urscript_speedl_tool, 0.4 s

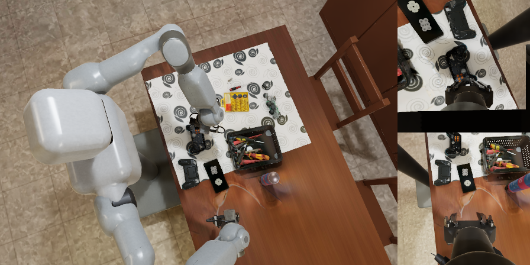R 116 1333 -78, -4 98 20, 98 0 18, 70. L -24 1411 339, -26 97 -1, -95 -26 16, 15. Camera 1454, 0 98 22, 100 0 0

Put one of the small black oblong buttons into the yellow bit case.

speedl(in_tool([0.000, 0.000, 0.000, 0.00, 0.00, 0.00]), a=5) # right
rq_move(54) # right
speedl(in_tool([0.000, 0.003, 0.046, 0.00, -0.01, 0.04]), a=5) # left
rq_move(216) # left
